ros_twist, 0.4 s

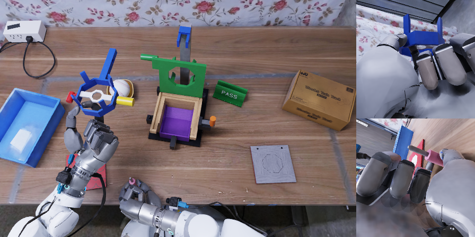R 365 133 19, 92 23 -31, 19 -97 -15, 15, tips -43 -148 232, -42 -173 232, -19 -143 134, -1 -140 129, 18 -149 122. L 483 217 306, 43 11 90, 41 -91 -8, 2, tips -51 159 219, -52 169 221, -29 149 127, -8 150 123, 8 157 114. Camera 149 -4 863, 46 -1 -89, -4 -100 -1

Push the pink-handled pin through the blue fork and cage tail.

right_twist: {linear: {x: -0.002, y: 0.001, z: 0.094}, angular: {x: 0.00, y: 0.00, z: 0.00}}
right_gripper: {position: 0.000}
right_thumb: {thumb_x: 0.000, thumb_y: 0.000, thumb_z: 0.000}
right_index: {index_x: 0.000, index_y: 0.000, index_z: 0.000}
right_middle: {middle_x: 0.000, middle_y: 0.000, middle_z: 0.000}
right_ring: {ring_x: 0.000, ring_y: 0.000, ring_z: 0.000}
right_little: {little_x: 0.000, little_y: 0.000, little_z: 0.000}
left_twist: {linear: {x: 0.000, y: 0.000, z: 0.000}, angular: {x: 0.00, y: 0.00, z: 0.00}}
left_gripper: {position: 0.000}
left_thumb: {thumb_x: 0.000, thumb_y: 0.000, thumb_z: 0.000}
left_index: {index_x: 0.000, index_y: 0.000, index_z: 0.000}
left_middle: {middle_x: 0.000, middle_y: 0.000, middle_z: 0.000}
left_ring: {ring_x: 0.000, ring_y: 0.000, ring_z: 0.000}
left_little: {little_x: 0.000, little_y: 0.000, little_z: 0.000}
